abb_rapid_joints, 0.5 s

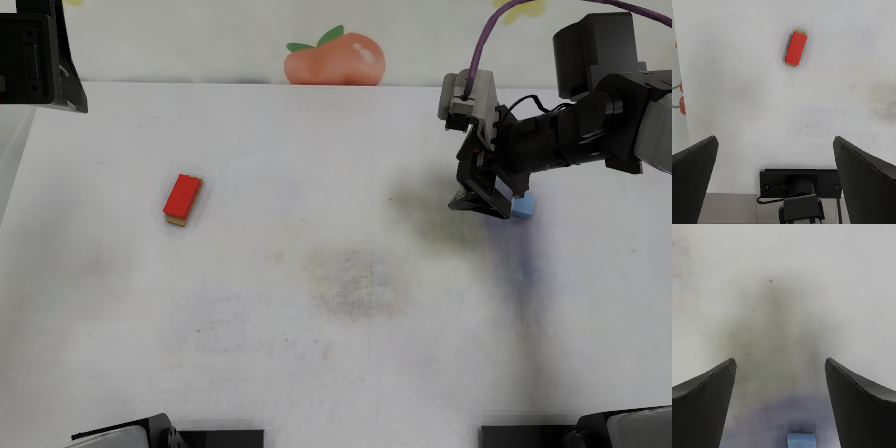R joints 4 96 60 -36 -42 -64, 325 -116 81, 18 68 -71, 97 -25 0, 68. L joints 12 85 111 -87 6 11, 276 277 326, 50 1 -86, -1 -100 -1, 87. Camera 59 48 614, 36 -1 -93, -1 -100 1
T_ROB_R: MoveAbsJ [4.4,95.7,59.7,-36.1,-41.7,-64.2], vmax, fine, tool0;
T_ROB_R: g_MoveTo 67.9;
T_ROB_L: MoveAbsJ [11.9,84.9,111.2,-86.7,5.6,10.7], vmax, fine, tool0;
T_ROB_L: g_MoveTo 86.9;

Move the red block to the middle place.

T_ROB_R: MoveAbsJ [20.4,95.9,61.5,-26.9,-32.9,-43.3], vmax, fine, tool0;
T_ROB_R: g_MoveTo 76.1;
